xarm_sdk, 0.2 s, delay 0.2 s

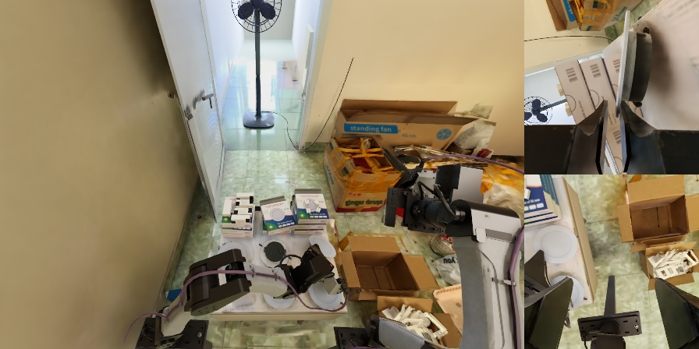R 251 -359 322, 63 -9 -77, -15 -99 0, 87. L 271 -168 74, 66 -60 -45, -33 30 -89, 13. Camera -77 23 837, 69 3 -72, 4 -100 0
right.set_servo_cartesian([250.7, -359.1, 321.6, 179.9, -39.7, -8.3])
right.set_gripper_position(848)
left.set_servo_cartesian([271.2, -168.4, 74.4, -116.8, 0.1, -132.3])
left.set_gripper_position(125)

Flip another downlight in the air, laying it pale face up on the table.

right.set_servo_cartesian([250.6, -359.5, 321.6, 179.9, -39.7, -8.4])
right.set_gripper_position(850)
left.set_servo_cartesian([270.6, -167.0, 69.3, -117.7, 0.6, -132.2])
left.set_gripper_position(453)
